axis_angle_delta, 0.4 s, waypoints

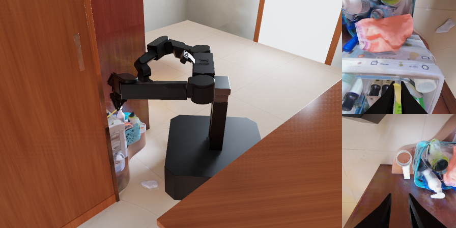R 477 -224 319, 5 -4 -100, 64 77 0, 25. L 616 -28 316, 14 15 -98, -77 64 -2, 9. Base. Camera 172 1504 1344, 6 -82 -56, -100 -7 0

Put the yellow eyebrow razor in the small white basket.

right position: 0.0 -0.2 0.1; rotation: -0.33 0.15 0.93 0.9; gripper: 2.7
left position: -3.9 0.7 1.6; rotation: 0.66 -0.70 -0.28 12.8; gripper: 0.2
base: 0.0 0.0 0.0
